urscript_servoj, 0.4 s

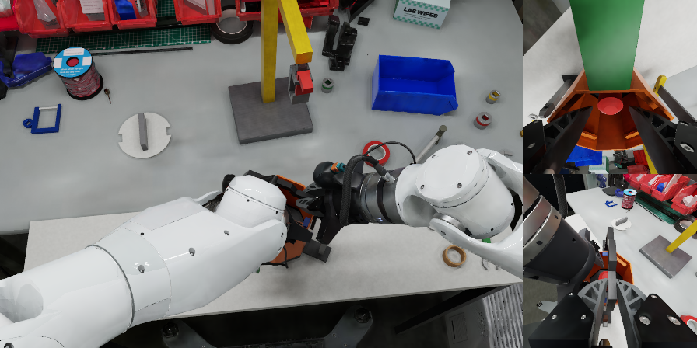R joints -108 36 125 -125 113 38 14, 386 -41 200, 34 56 -75, 85 -52 0, 9. L joints -67 -74 50 -121 8 -27 -22, 391 1 107, 34 -21 -92, 51 86 0, 53. Camera 94 51 899, 44 -4 -90, -8 -100 0
servoj([-1.8931, 0.6205, 2.1853, -2.1823, 1.9677, 0.6641, 0.2475]) # right
rq_move(226) # right
servoj([-1.1766, -1.2979, 0.8794, -2.1119, 0.1407, -0.4713, -0.3858]) # left
rq_move(79) # left

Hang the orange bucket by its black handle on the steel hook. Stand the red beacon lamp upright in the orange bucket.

rq_move(255) # right
servoj([-1.3277, -1.1982, 0.8854, -2.1391, 0.0835, -0.6050, -0.4035]) # left
rq_move(80) # left
